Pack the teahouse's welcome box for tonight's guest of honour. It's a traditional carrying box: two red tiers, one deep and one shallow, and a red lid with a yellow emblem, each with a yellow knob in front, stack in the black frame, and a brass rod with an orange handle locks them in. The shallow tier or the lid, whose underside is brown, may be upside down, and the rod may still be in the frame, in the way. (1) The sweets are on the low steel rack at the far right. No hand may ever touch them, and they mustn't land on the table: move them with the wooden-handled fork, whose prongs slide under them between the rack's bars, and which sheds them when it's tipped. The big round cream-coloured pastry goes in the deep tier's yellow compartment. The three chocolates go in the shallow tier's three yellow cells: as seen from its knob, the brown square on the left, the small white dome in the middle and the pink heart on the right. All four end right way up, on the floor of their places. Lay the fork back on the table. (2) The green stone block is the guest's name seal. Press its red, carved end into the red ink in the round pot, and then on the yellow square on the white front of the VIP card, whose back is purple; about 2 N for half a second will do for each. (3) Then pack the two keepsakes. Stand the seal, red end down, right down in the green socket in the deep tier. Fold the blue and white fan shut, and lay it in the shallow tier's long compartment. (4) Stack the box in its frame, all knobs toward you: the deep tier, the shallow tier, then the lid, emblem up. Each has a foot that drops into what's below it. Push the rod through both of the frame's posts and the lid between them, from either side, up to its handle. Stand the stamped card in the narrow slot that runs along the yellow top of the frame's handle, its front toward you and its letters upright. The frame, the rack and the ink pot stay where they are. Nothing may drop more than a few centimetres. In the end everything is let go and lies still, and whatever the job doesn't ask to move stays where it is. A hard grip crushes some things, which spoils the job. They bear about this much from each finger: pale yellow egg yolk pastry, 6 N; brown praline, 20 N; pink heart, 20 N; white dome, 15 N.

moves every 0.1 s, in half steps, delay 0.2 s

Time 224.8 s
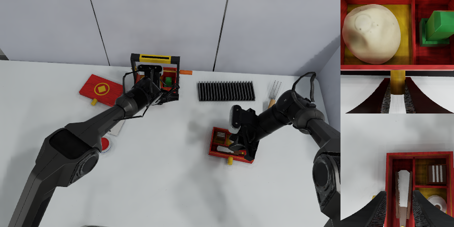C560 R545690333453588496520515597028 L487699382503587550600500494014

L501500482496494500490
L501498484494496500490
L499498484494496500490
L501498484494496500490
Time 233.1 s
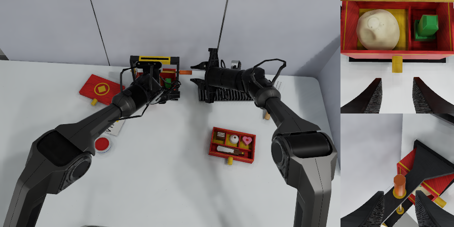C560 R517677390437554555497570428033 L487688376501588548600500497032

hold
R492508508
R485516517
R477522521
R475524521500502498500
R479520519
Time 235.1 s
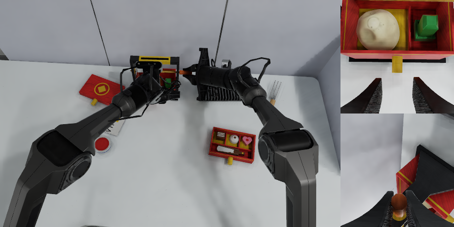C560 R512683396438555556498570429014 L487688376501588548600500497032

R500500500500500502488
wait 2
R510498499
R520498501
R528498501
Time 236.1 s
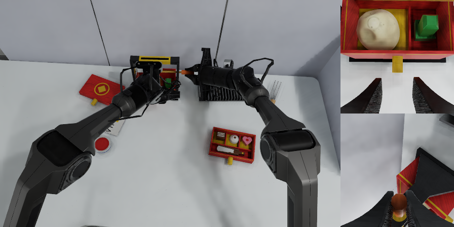C560 R515683396437554556498570429014 L487688376501588548600500497032

R568498496
R570498496
R568498496
R568498496502500498490
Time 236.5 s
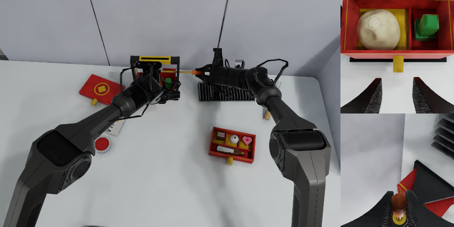C560 R525683396437554556497570429014 L487688376501588548600500497032

R568498494
R568498494
R566498495
R566496495
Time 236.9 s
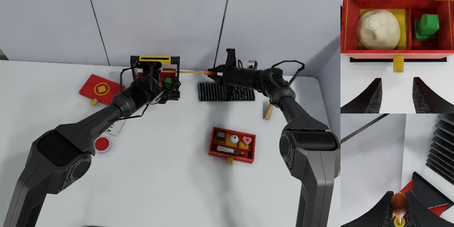C560 R535684396438555557497571429014 L487688376501588548600500497032

R564496493
R564496493
R564496493
R560496495
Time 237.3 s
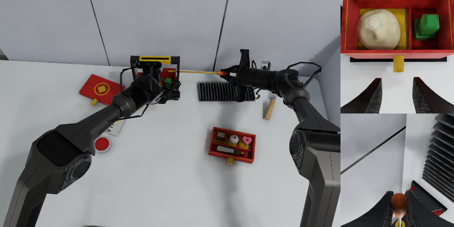C560 R547684395439554557496570429014 L487688376501588548600500497032

R552496495
R542496496
R526496495
R522498495
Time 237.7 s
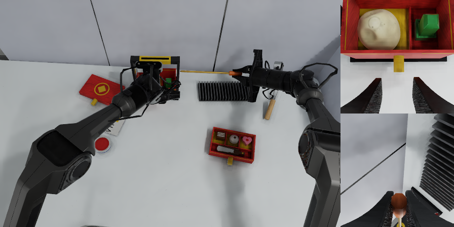C560 R555683395439554558496571429014 L487688376501588548600500497032

R520498495
R522498495
R522496495
R518496495
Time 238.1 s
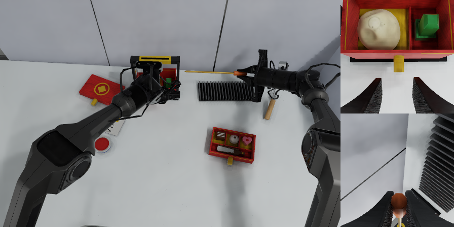C560 R558684395438554557496571429014 L487688376501588548600500497032

R518496495
R518498495
R514498495
R510498495
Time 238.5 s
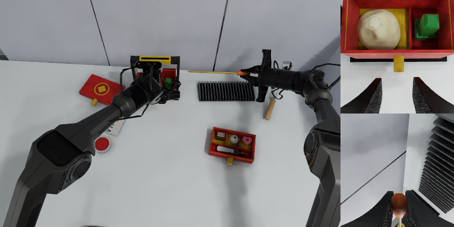C560 R561683395438554557497571430014 L487688376501588548600500497032

R506498496
R504498496
R504498496
R504498496
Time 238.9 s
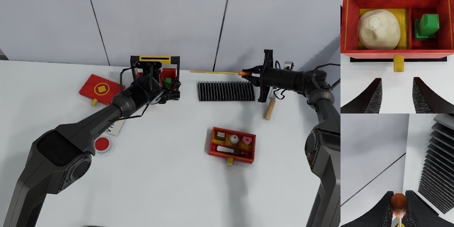C560 R561683395438554557497571429014 L487688376501588548600500497032

hold
hold
hold
hold
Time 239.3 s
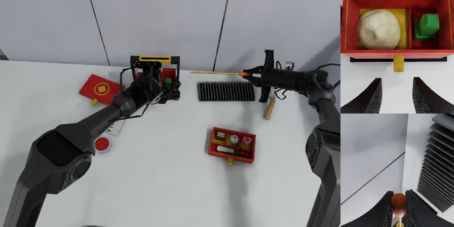C560 R562683395438554556497571429014 L487688376501588548600500497032

L521502479500502498500
L540502460500504496500
L557504445500506494500
L567496440502506492500
L558490453504504492500
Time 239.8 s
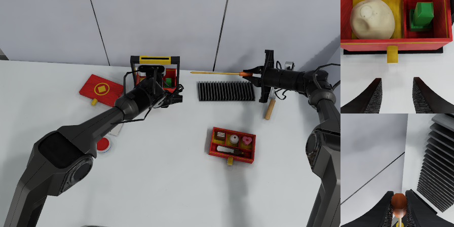C560 R562683394438554556497571429014 L491690370502589546600500495032

L556490453504504492500
L557490451504504492500
L559492447504506492500
L563492445503506490500
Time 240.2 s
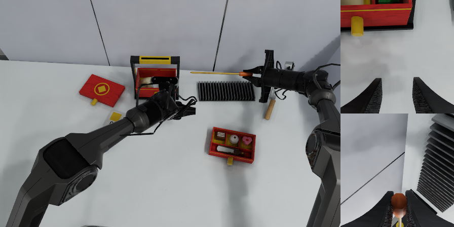C560 R562683394438554556497571429014 L503691360507589546600496492032

L563494443503506490500
L561494445503504490500
L563494445501506490500
L563492443501506490500
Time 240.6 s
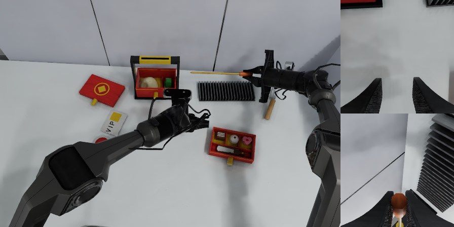C560 R562683394438554556497571429014 L512692351512588546599493488032

L563494445502506492500
L565496442502504492500
L565498442502504492500
L561502445502504492500
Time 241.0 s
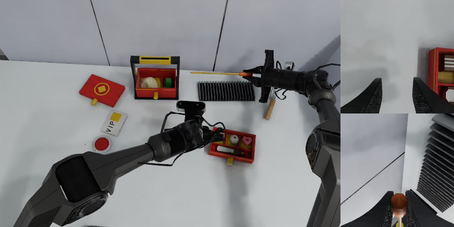C560 R562683394438554556497571429014 L524691339518587545598488484032

L559504445502504494500
L555502447502504494500
L549502451500504494500
L532500466
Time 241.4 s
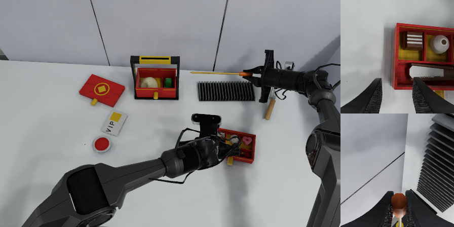C560 R562683394438554556497571429014 L534692330523586545597484480032

L527500475
L523502479500500498500
L521502479
L519502481
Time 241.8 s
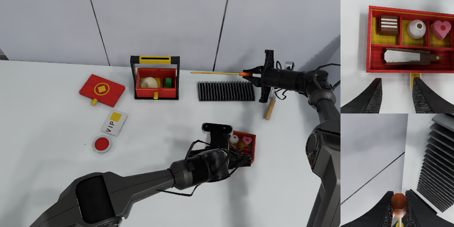C560 R562683394438554556497571429014 L540692325525586544596483479032

L515502485
L509500489500500498500
L507500490
L507500490
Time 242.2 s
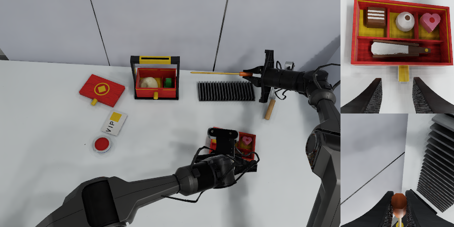C560 R562683394438554556497571429014 L542692322526586544596482478032

L511500487
L511502489
L508500494
hold
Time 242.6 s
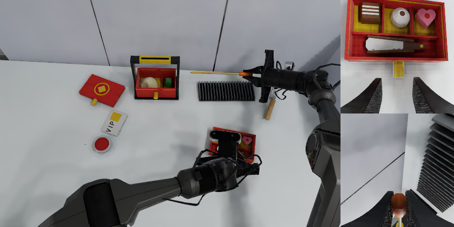C560 R562683394438554556497571429014 L544692320527586544596481478032

hold
hold
hold
L501514510
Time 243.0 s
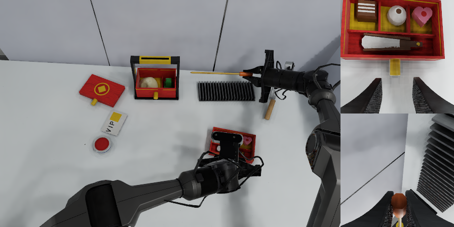C560 R562683394438554556497571429014 L544692320527586544596481478032

L503526520
L505538526502500498500
L508544530
L509536528
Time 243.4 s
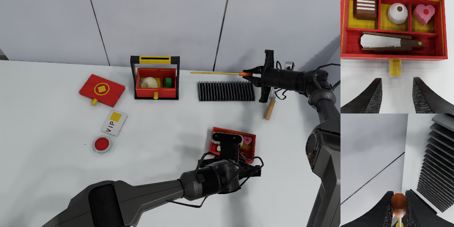C560 R562683394438554556497571429014 L545697321526586543596482478032

L509530526
L509516520
L509508514
L507500510
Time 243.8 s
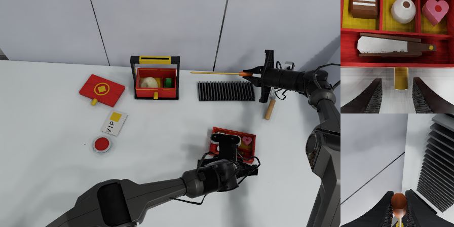C560 R562683394438554556497571429014 L545702324526586544596482479032

L505498510
L505496510
L503496510
L502496508
L502496508
L500498508502500498468
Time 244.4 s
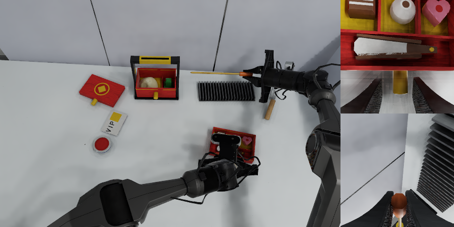C560 R562683394438554556497571429014 L546703324527586544596481478032

L500498506502500500468
L498500502500500500483
L498500500500500500486
L498500500500500500486
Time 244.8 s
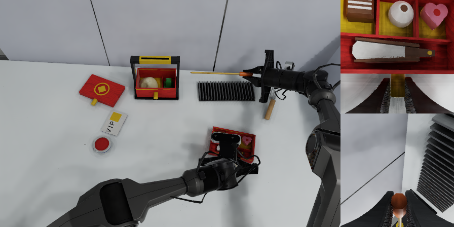C560 R562683394438554556497571429014 L546703325527585544596481478015

L500500500500500500486
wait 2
L498484500
L496470500
L482454507
L473438513
L457432524
L444434533500498498490
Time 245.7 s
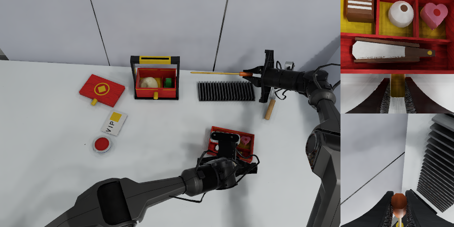C560 R562683394438554556497571429014 L543698326526586544596482479015

L453448529
L453456529
L448460533
L450460531502502496490
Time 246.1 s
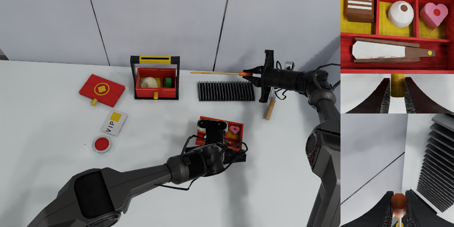C560 R562683394438554556497571429014 L532692331524587544597483481015

L446460533
L442460537504500496490
L446464535
L444466537
